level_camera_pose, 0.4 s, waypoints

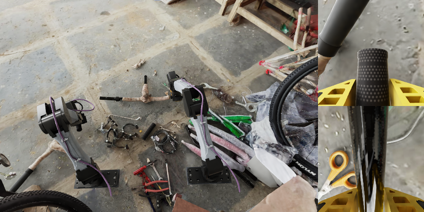R 125 1052 662, 19 95 25, 8 24 -97, 22. L -518 1032 481, -37 85 38, 90 22 38, 31. Camera 1123, 0 87 49, 100 1 0
R531763416519595525508524403022 L370758370463585538590522538031

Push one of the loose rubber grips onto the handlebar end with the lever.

R531763416519595525508524403000 L374748377470587539595532500000
